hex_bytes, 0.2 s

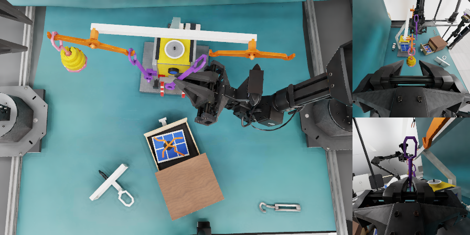R 15 577 203, -88 -40 26, 19 20 96, 8. L -295 470 258, 86 51 -4, -4 -2 -100, 49. Camera 778, 0 98 20, 100 0 0

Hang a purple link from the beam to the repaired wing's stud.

80783B804800800800FFF800800800800800800355
